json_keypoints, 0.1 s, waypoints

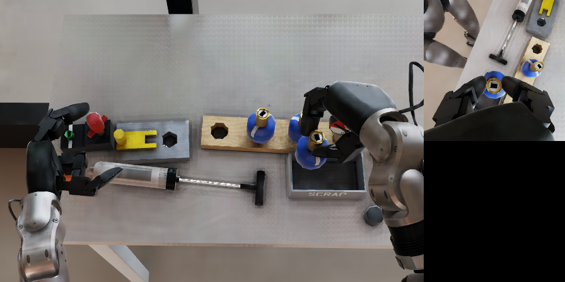R 303 -123 165, -21 46 -86, 93 36 -3, 20, tips -11 69 128, -12 98 125, -47 42 59. L 313 187 156, 50 -86 -2, 86 50 0, 96, tips 17 29 123, 16 142 132, 45 42 56. Camera 8 -4 865, 39 4 -92, 2 -100 -3
{"right": {"points": [328.1, -178.9, 268.6, 284.5, -130.7, 165.7, 321.8, -116.1, 164.6], "thumb": [-11.2, 69.0, 127.5], "index": [-11.5, 97.8, 124.9], "middle": [-47.4, 42.1, 59.3]}, "left": {"points": [252.3, 290.8, 158.8, 362.9, 216.5, 156.6, 262.7, 157.9, 156.1], "thumb": [17.1, 29.3, 123.2], "index": [16.4, 142.4, 131.7], "middle": [45.1, 41.9, 55.6]}}

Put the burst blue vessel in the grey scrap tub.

{"right": {"points": [324.6, -192.4, 226.4, 292.4, -140.0, 122.8, 313.3, -132.4, 122.6], "thumb": [-11.2, 69.1, 127.5]}, "left": {"points": [252.3, 290.9, 158.9, 362.9, 216.6, 156.7, 262.8, 158.0, 156.3]}}
